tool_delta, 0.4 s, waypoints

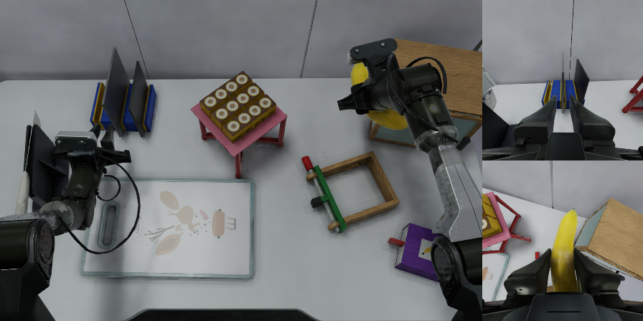R 229 771 481, -6 88 47, 96 -8 27, 35. L -307 875 468, 5 31 95, 100 1 -5, 22. Camera 999, -1 91 41, 100 2 0

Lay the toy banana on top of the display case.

R527640526507518502465 L500500500500500500501
